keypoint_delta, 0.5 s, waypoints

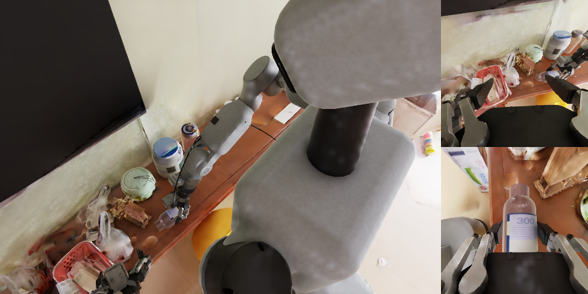R -193 970 351, -39 87 -32, -63 1 78, 63. L -279 747 148, -46 59 66, 82 0 57, 100. Camera 995, 0 81 58, 100 0 0

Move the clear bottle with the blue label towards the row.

R523466512456501546519500490
